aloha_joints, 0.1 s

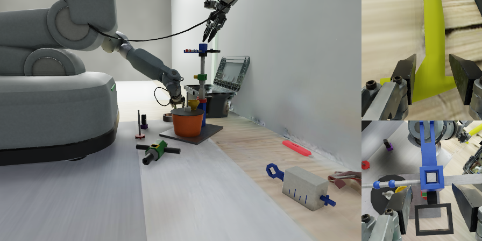R joints 36 73 -86 73 46 3 -69, 440 63 406, -34 38 -86, 73 68 1, 46. L joints 58 -68 5 -67 -78 -33 -65, 395 398 19, 29 64 -71, 95 -25 16, 35. Camera 107 -903 331, 21 94 -27, 98 -22 0
[1.004, -1.195, 0.088, -1.162, -1.366, -0.570, -1.127, 0.34, 0.631, 1.279, -1.496, 1.277, 0.801, 0.056, -1.197, 0.46]

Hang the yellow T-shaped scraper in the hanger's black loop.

[1.020, -1.225, 0.029, -1.162, -1.319, -0.535, -1.122, 0.00, 0.646, 1.141, -1.472, 1.355, 0.791, 0.018, -1.178, 0.47]
